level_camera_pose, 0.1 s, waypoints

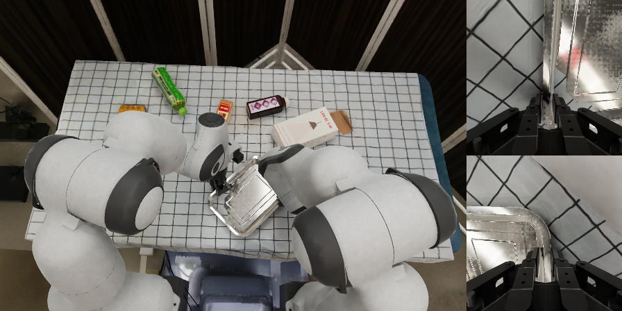R 157 1102 310, -27 96 2, 66 20 -72, 15. L -61 1102 344, 0 96 -28, 71 -20 -68, 14. Camera 1133, -1 92 39, 100 1 0
R539775327473596502566520428015 L485776336500596472571480432014

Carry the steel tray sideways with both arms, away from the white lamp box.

R538772327472596501565520427000 L485772336500596472571481432000
